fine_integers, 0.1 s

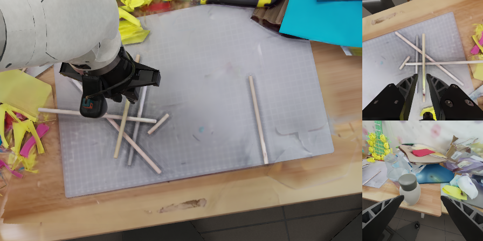R 259 -410 164, 76 31 -57, 38 -93 1, 82. L 380 214 54, -13 2 -99, 13 99 0, 20. Camera 147 -2 872, 23 15 -96, 3 -99 -14
25878,-40972,16396,-25929,-5139,-13520,8240,37967,21417,5359,-1918,-30057,-106,1980

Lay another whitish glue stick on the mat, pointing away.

25878,-40972,16396,-25929,-5139,-13520,8240,37828,21800,5463,-1838,-30021,-123,1988
